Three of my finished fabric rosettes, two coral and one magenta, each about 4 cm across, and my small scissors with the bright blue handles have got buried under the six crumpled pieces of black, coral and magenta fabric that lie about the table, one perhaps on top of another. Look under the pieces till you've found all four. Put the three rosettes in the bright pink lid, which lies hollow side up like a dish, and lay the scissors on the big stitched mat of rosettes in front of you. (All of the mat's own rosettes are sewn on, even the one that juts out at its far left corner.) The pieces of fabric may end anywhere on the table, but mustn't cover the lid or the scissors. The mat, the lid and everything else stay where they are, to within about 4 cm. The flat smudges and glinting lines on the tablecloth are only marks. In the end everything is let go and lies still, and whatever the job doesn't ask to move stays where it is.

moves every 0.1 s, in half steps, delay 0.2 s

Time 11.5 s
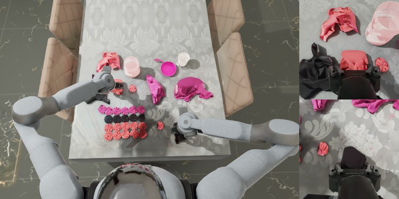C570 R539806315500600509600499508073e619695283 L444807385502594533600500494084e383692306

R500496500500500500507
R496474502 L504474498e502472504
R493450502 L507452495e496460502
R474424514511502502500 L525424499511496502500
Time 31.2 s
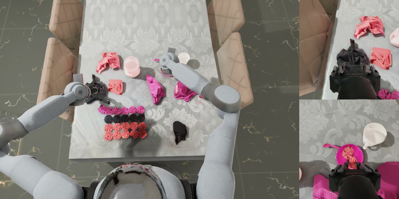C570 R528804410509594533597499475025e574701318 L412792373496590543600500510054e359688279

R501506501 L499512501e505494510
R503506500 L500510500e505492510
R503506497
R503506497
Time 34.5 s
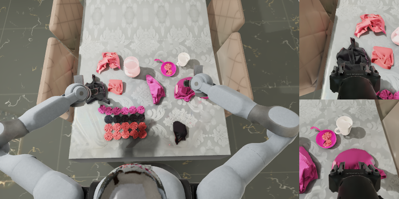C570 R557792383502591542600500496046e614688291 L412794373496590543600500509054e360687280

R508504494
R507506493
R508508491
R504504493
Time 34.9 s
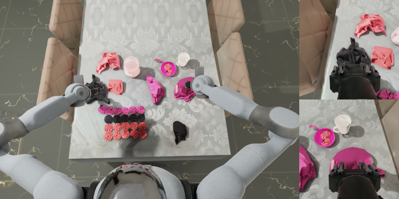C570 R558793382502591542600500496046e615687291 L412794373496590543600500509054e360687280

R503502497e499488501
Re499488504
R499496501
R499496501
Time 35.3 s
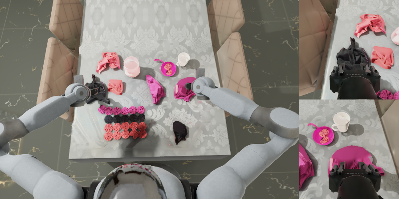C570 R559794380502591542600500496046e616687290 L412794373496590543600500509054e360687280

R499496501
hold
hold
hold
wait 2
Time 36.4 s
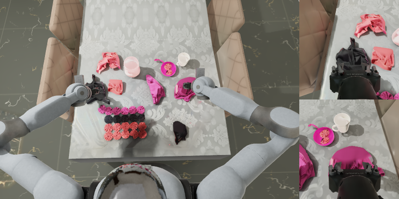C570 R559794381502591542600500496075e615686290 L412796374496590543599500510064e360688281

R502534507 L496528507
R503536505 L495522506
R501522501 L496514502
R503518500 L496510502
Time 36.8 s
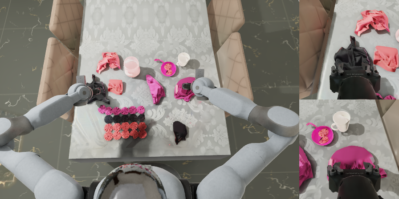C570 R559798382502590543600500496079e614688292 L412802376496591542600500510065e362690284

R500518503 L499508501
R501520501 L497510500
R501518501 L499510499
R503516503 L499510499
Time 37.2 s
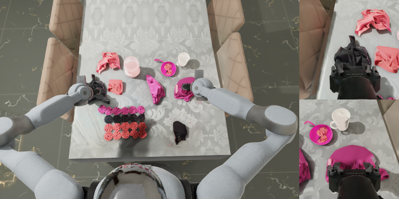C570 R559801383502590543600500496079e613689293 L412804377496591542600500510065e363690285

R503516500500500497500 L497510497
R503518500 L497510497
R503518497 L497508497
R504514496 L498508496
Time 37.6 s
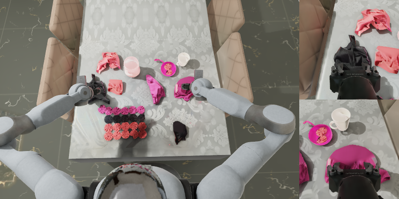C570 R559803384502590543600500496079e612690294 L412804377496590542600500510065e363691285

R504512493 L497506495
R504512493 L497506495
R504512493 L497506495
R504512493 L497506495
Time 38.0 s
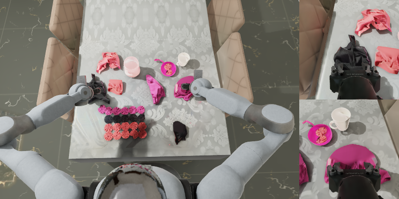C570 R559803384502590543600500496080e612690294 L412805377496590542600500510065e363691286

R504512493 L497506495
R504512493 L497506495
R504510493 L498504496
R504510493 L498504496
R504512493 L497502497
R504512493 L497502497
R504510493 L499502499
R504510493499500499460 L499502499500498500460
R504512493499500499460 L500502497500498500460
R507512490499500499460 L503502497499500499460
R508512491497500497460 L505502497499500499460
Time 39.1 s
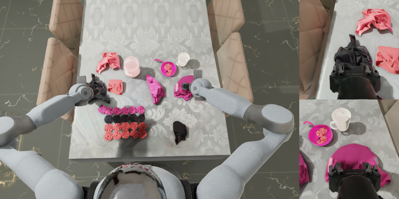C570 R558803384502590544600500496062e612690294 L411805377495590543599501511049e363691286

R508514491496500499460 L506500500500500497461
R508512491497500500460 L503498503501500499461
R508510491499500499460 L502496504500500500461
R507492490 L500476503
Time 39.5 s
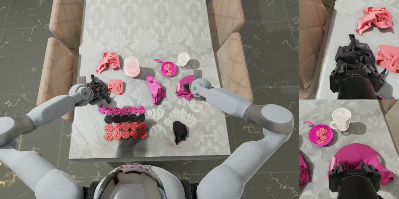C570 R558803384502590544600500496049e612690294 L412806376495591542599500511040e363691285

R507476490 L500458503
R503446494 L502430507
R499420501 L502412507
R495406506503500503460 L503400508
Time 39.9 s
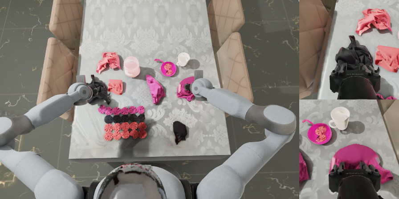C570 R560801382503591542600499496047e613689293 L411801376495591540599501511040e362689284

R496404504501500501472 L503398505
R496412504501498501486 L503408505
R493420507504498501490 L502418507
R496454504503500500490 L502454504
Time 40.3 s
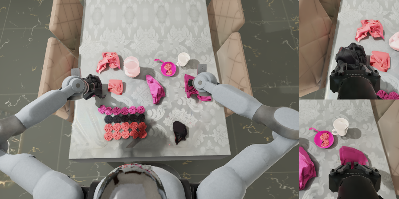C570 R560784382503591541600499495010e616683289 L412783376495591541599501511040e360684280

R493480505501500501490 L500480506
R497494503 L499496501
R496494504 L499496501
R497494506 L499496501
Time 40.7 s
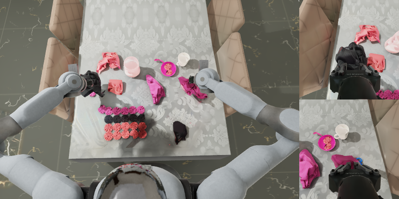C570 R560777382503591542600499496010e618680287 L412775376495591541599500510040e359681279

R497494506 L497496503
R497494503 L499496504
R499496501 L500496503
hold
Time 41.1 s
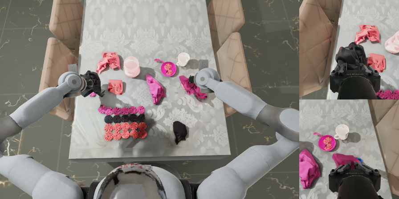C570 R560776382503591542600499495010e618680287 L412775376495591541599500511039e359681279

hold
hold
hold
hold
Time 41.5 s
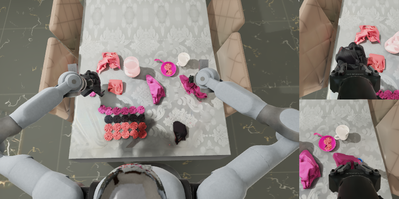C570 R560776382503590542600499496010e618680287 L412775376495591541599500511039e359681279

hold
hold
hold
hold
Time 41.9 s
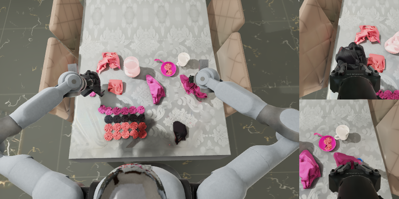C570 R560776382503590542600499496010e618680287 L412775377495591541599500511039e358681279

hold
R500500479 L499502475499498499490
R502502459497500500490 L499502448494494497490
R503502443493500499490 L499502429489492498490
R502502438492500500490 L502500426487492496490
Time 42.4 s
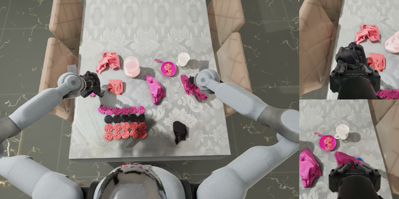C570 R560776380502591542600500496010e619680286 L411775373495591540599500512039e358681277

R499502438493498502490 L499500426487490496490
R502504459 L499502453493494499490
R502506456493500499490 L503506455491494498490
R503508443491500498490 L498512436487490496490
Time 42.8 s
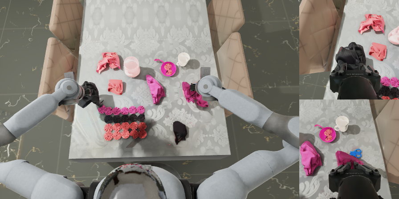C570 R560776369502592538600500496010e622679280 L411775359495595532598499519039e355681271

R502508435492500500490 L496514427484488497490
R500506455 L499510451489492498490
R502518459494500500490 L499524462491494498490
R503532452493500499490e504496490 L497542452487490496490
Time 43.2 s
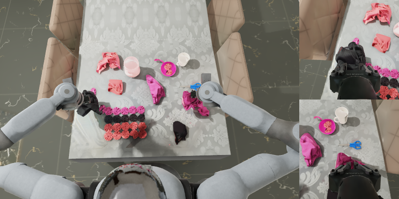C570 R560777358502594534600500496010e624679275 L411777347495597523597499526039e353681267

R504542442490500499490e505500488 L498554439484488497490
R502526462493498499490 L498534463491494498490
R503532473 L498540472491496498490
R503542473496500499490 L499550475493494499490
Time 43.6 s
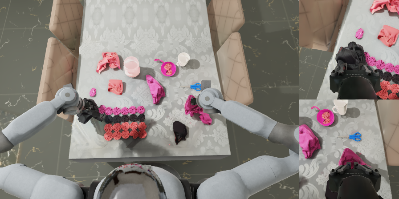C570 R561782350501596529600500496010e626679273 L410784339496599515595499532039e353682266

R502548467493502499490 L497556473493494499490
R500538476 L499544480494498497490e501520501
R502528483 L498530487e500518500
R501524484 L498524490
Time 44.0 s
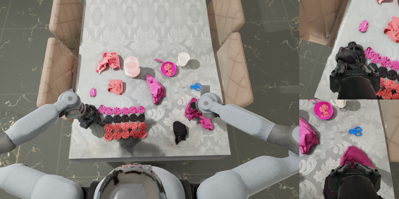C570 R561789345502596528600499495010e626681273 L410794333497600510594499535039e353684266

R501522487 L498522493
R501520487 L498522490
R501518490 L498518490
R501516490 L498514493
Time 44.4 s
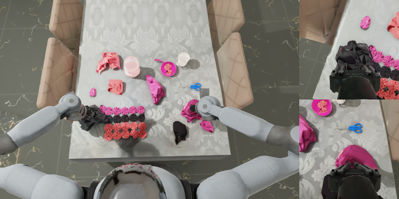C570 R561792343502596527600499495010e626682273 L410797332497600509594499535039e353686266

R502516491 L500514494
R502514491 L500514494
R502514491e497492506 L500514494
R502514491e496492507 L500512494
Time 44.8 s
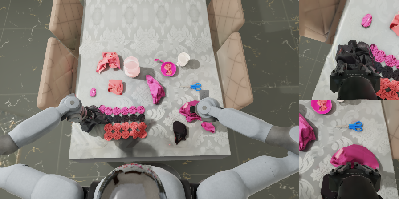C570 R561794343502596527600499496010e626682273 L410800331497600509594499535039e353686266

R504508496 L500508494
R503504497 L500504497
R501504499
R501504499
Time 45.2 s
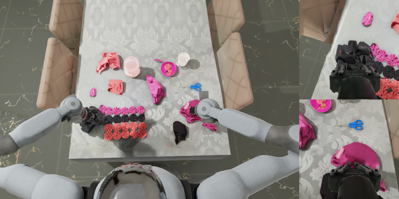C570 R561796342502596527600500496010e625681274 L410801330497600509594499535039e353686266

R504504498
R504502498
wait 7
R500500500499500501540 L500500500500498500540
R500500500499500501540 L500500500500498500540
R499498501500500500540 L501498499499500501540
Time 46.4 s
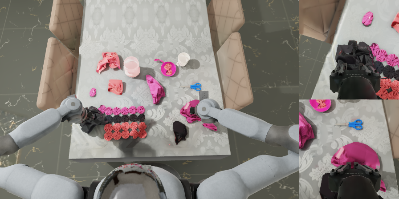C570 R561796341502596527600499496013e625681274 L410801330497600509593499536040e353687266

R496496502500498500540 L500498500499500501540
R496496502501498501540 L500498500500500500540
R496494502501500501540 L500496500500500500540
R499470504500500500525 L500486500500500500540
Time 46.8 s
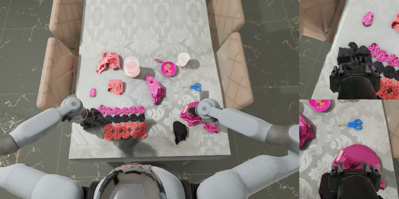C570 R562796341502596526600499496068e625681273 L410801330497600509593500536053e353687266

R499448510500500500511 L500478503500500500540
R499438526503484500500 L500466506500500500540
R500442530500470500500 L500458508500500500538
R504456541500466500500 L498450523507504501520
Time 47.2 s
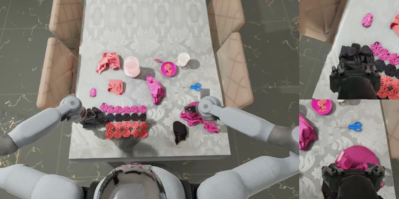C570 R561788343501597526600499501100e626679272 L410798330497600508593500536082e353686265

R507470549503466500500 L497448530513510501507
R507488546501464499500 L499460537516514503500
R512496543500464497500e456392558 L501470544516514503500
R521500543500464494500 L501482544514514502500
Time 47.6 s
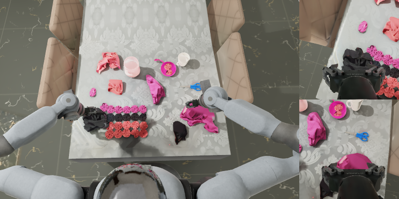C570 R560783349493597525597501524100e625673273 L410789335497599514595499532101e352684263

R521504543500464494500 L498490547517514502500e500512497
R512510538500464497500e464466543 L497498543516512503500e500512497
R512510538500464497500 L497502540514512502500
R512508538498464496500 L498504541514512502500
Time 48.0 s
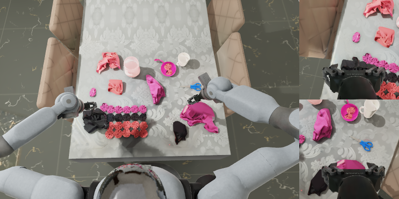C570 R561783357487597522586500550100e617659283 L410786344497596526598497521101e352685262

R509510538500464497500 L497506540513512504500
R509514535500464497500e448474550 L498508538513514504500
R510516533497464497500e442472553 L497508540514514502500
R516512536498464496500 L495512539514512502500
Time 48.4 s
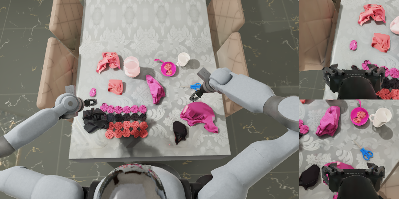C570 R561785364482597518569500572100e610655291 L410787353499593537599497511101e352686263

R515512540500464497500 L494512540514510502500
R512518535500464497500 L495516541514512502500
R511518539500464497500 L495518541514512505500
R509522538500464497500 L495526541514512505500
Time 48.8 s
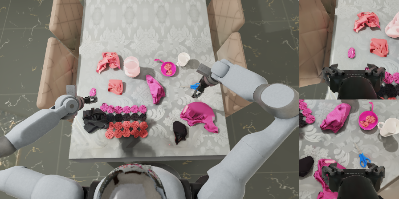C570 R561787371478597512546500589100e600654300 L410789362502588547600497501101e352687263

R509526541500464497500 L497532543514512502500
R509530538500468497500 L490534532509506502500
R510532533500474497500 L491530522504502501500
R507526528500478497500 L497522516
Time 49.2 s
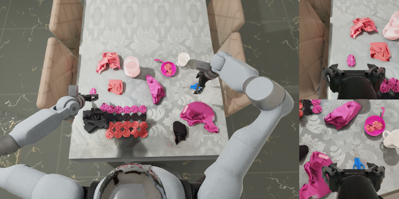C570 R562791378476597505520500598100e593659308 L409794370505583556600500491101e353689266

R504524520500488497500 L495518509
R504520514e496530507 L496510507
R502520507500498500500e502526504 L497506506
R500516506 L497504506
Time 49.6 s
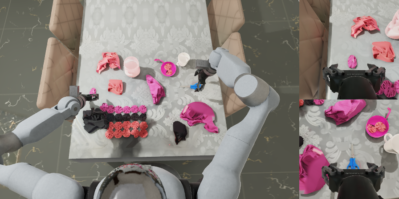C570 R563796383477597502507499600100e587666313 L409799372506582557600500491101e354690268

R502514504 L499504504
R500512506499498499500 L499504504
R500512503 L499506504
R500512506 L499506504
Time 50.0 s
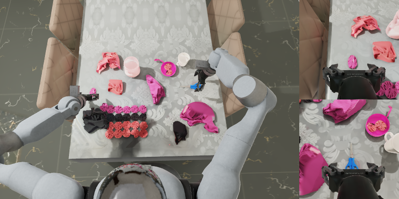C570 R563799385477597502507499600100e587669314 L409800373506582557600500491101e355691269

R500508503 L497502503
R500504500
hold
hold
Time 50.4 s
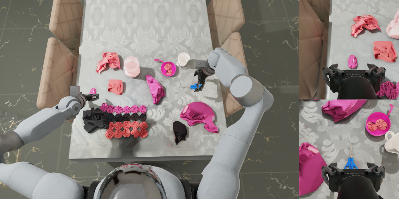C570 R563800385478597502506500600100e586671315 L409801373506582557600500491101e355691270

hold
R499506499500498500494 L499502504501502501494
R499510499500498500494 L502506507501502501494
R497512497500500500488 L502510507500500500488
R497510500500500500488 L502512507500500500488
R497510500500500500488 L500512506500500500488
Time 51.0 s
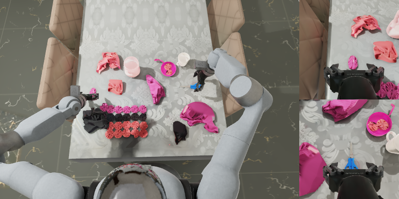C570 R563802385477597501505500600094e586672315 L409801374506582557599500490095e355691270

R497510500501500501488 L502512504500502500488
R497510500501500501488 L500508506500502500488
R497510497500500500488 L500510506500500500488
R497510497500500500488 L502510507501500501488
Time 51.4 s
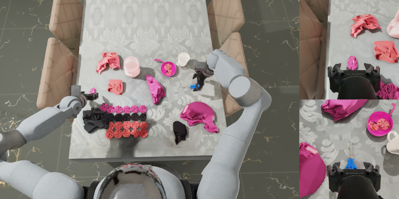C570 R563803385477597502505500600078e586673316 L409803375506582557599500489079e356692272

R497510500500500500488 L502510507500500500488
R497510500500500500488 L500510506500500500489
R497510500500500500488 L500510506500500500493
R497510500500500500490 L503512505
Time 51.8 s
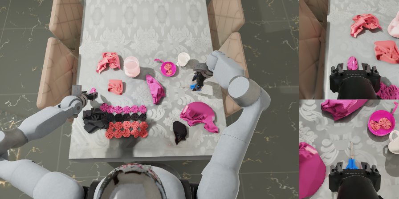C570 R562805384477597501505500600062e585674316 L409805377506581558599500489063e357693273

R497510500500500500494 L502510507
R497508500 L500508503
R499508501 L499506501
R499506501 L500506500
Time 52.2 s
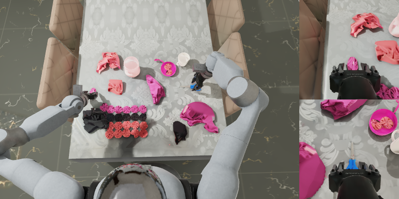C570 R562807384477597501505500600051e585676316 L409807378506581558599500489058e358694275

R499506501 L501508501
R500500500 L500500500
R500500500 L500500500
hold
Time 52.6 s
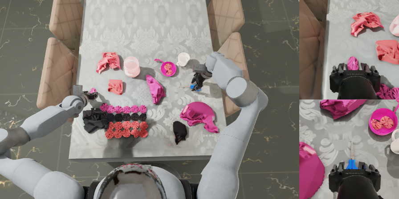C570 R562808384477597501505500600050e584676316 L409808378506582558599500489058e358695275

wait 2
L501502499
L503506497
L503506497
L501506499
L501508499
L501510499
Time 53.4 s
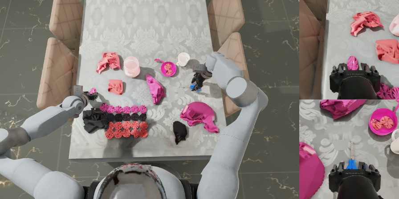C570 R562808385477597501505500600050e584676316 L410809378506581558599500489058e358695275

L501512496
L500500500500500500500
L500500500
hold
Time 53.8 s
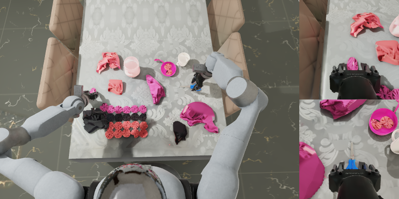C570 R562808385477597501505500600050e584676316 L410809379506581559599500489058e358695276

hold
R500500500500500500494 L500502500500500500494
R500500500500500500494 L500502500500500500494
R500500500500500500488 L499502499500500500488
R501500499500500500488 L497502497500500500488
R500500497500500500488 L497502497499500501488
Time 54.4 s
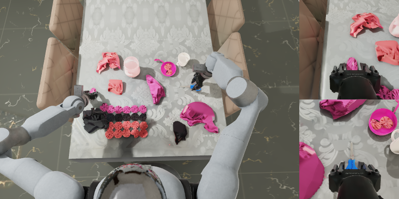C570 R562808385477597502505500600045e585676316 L410809379507581559599500489053e358695276

R500502497500500500488 L497502497499500501488
R501502499499500499488 L497502497500500500488
R501500499499500499488 L497502497500500500488
R501500501500500500488 L497502497500500500488
